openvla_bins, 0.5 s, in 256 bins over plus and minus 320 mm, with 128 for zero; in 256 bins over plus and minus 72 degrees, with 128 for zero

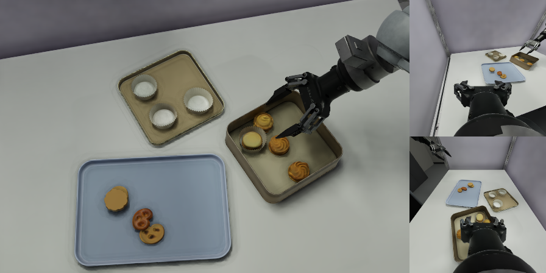R 136 -33 1009, -68 43 60, -20 -89 41, 74. L -292 258 807, 5 -49 87, 100 4 -3, 102. Camera 1005, 0 -41 -91

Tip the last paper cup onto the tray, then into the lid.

121 136 141 129 130 133 170 128 128 128 128 128 128 255
